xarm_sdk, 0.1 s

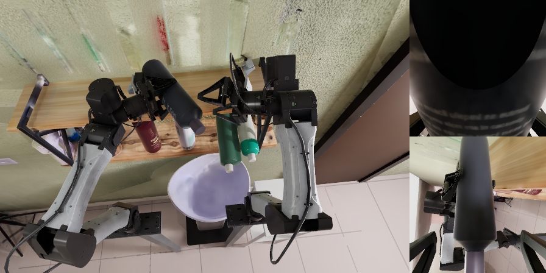R 202 -82 433, 32 89 -32, 16 -39 -91, 97. L 280 20 405, 43 -90 -6, 8 -3 100, 71. Camera -159 -43 884, 51 -3 -86, -9 -100 -2
right.set_servo_cartesian([202.1, -81.9, 433.2, -109.6, -15.6, -14.4])
right.set_gripper_position(840)
left.set_servo_cartesian([280.2, 19.7, 404.8, 93.4, 3.4, 26.0])
left.set_gripper_position(611)

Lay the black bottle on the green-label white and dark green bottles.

right.set_gripper_position(850)
left.set_servo_cartesian([275.5, 19.6, 398.8, 93.7, 4.2, 25.1])
left.set_gripper_position(267)
